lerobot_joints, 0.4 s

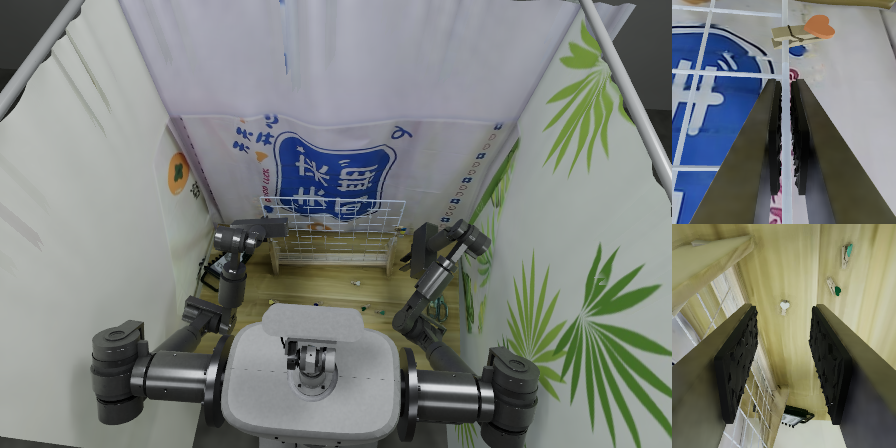R joints 138 -107 -57 -92 -19 128 70, 488 -261 252, 9 33 -94, -99 10 -6, 26. L joints 45 98 102 105 13 -109 -14, 568 221 354, 69 8 -72, -13 99 -1, 4. Camera -159 -36 1514, 53 1 -85, 7 -100 2
{"right_j1.pos": 137.7, "right_j2.pos": -107.1, "right_j3.pos": -56.8, "right_j4.pos": -91.7, "right_j5.pos": -19.0, "right_j6.pos": 127.8, "right_j7.pos": 69.7, "right_grip.pos": 28, "left_j1.pos": 44.5, "left_j2.pos": 98.2, "left_j3.pos": 102.1, "left_j4.pos": 105.3, "left_j5.pos": 12.9, "left_j6.pos": -109.1, "left_j7.pos": -14.2, "left_grip.pos": 4}

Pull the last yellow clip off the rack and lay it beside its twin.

{"right_j1.pos": 140.6, "right_j2.pos": -107.7, "right_j3.pos": -53.4, "right_j4.pos": -93.9, "right_j5.pos": -23.0, "right_j6.pos": 131.7, "right_j7.pos": 67.3, "right_grip.pos": 27, "left_j1.pos": 44.5, "left_j2.pos": 98.2, "left_j3.pos": 102.1, "left_j4.pos": 105.3, "left_j5.pos": 12.9, "left_j6.pos": -109.1, "left_j7.pos": -14.2, "left_grip.pos": 0}
